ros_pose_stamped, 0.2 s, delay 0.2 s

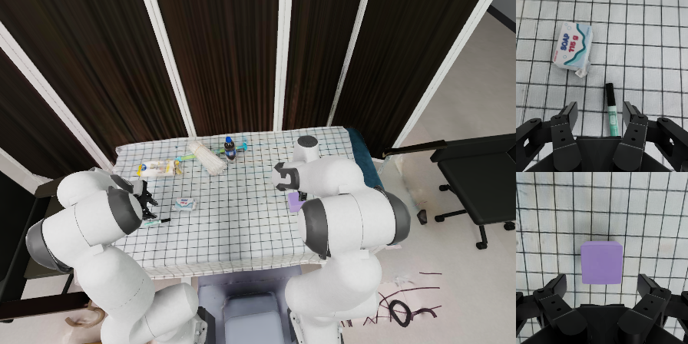R 464 -264 136, 0 -1 -100, -100 -3 0, 85. L 466 380 91, 2 -39 -92, -100 -4 0, 55. Camera -135 -48 1167, 57 -4 -82, -10 -99 -2
right_pose: {position: {x: 0.4641, y: -0.2643, z: 0.1361}, orientation: {x: 0.718, y: -0.696, z: 0.002, w: 0.002}}
right_gripper: {position: 0.0849}
left_pose: {position: {x: 0.4663, y: 0.3800, z: 0.0906}, orientation: {x: 0.708, y: -0.678, z: 0.144, w: 0.136}}
left_gripper: {position: 0.0546}

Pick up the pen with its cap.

right_gripper: {position: 0.0847}
left_pose: {position: {x: 0.4580, y: 0.4016, z: 0.0858}, orientation: {x: 0.714, y: -0.661, z: 0.171, w: 0.157}}
left_gripper: {position: 0.0470}
